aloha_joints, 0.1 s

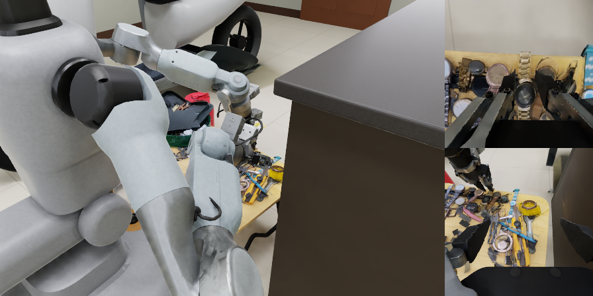R joints -80 38 17 137 62 -30 40, 423 -214 157, 81 12 -58, 13 -99 -2, 92. L joints -17 -86 72 -59 -141 23 -57, 618 -58 23, 33 -2 -95, -5 -100 0, 27. Camera -276 -670 752, 63 53 -56, 64 -77 0
[-0.305, -1.498, 1.264, -1.028, -2.463, 0.408, -1.003, 0.30, -1.401, 0.660, 0.303, 2.388, 1.074, -0.532, 0.703, 1.00]

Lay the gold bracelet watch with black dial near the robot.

[-0.292, -1.509, 1.271, -1.005, -2.453, 0.405, -0.994, 0.29, -1.401, 0.660, 0.303, 2.388, 1.074, -0.532, 0.703, 1.00]
